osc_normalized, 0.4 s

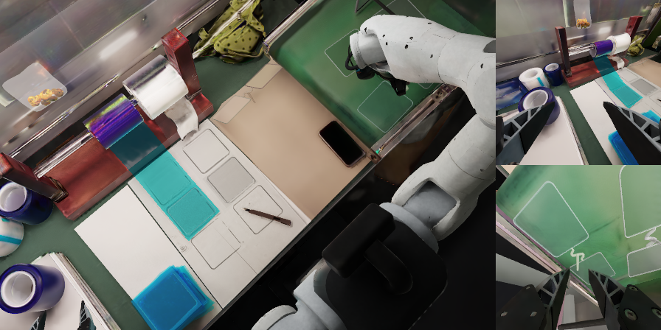R 241 -473 325, -22 -50 -83, 83 -54 11, 30. L 360 514 302, 72 -37 -58, -47 -88 -3, 80. Camera 129 176 1225, 22 -20 -96, -68 -74 0

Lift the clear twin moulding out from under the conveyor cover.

[-0.058, -0.130, -0.175, -0.008, 0.013, 0.000, 0.27, 0.000, 0.000, 0.000, 0.000, 0.000, 0.000, -1.00]
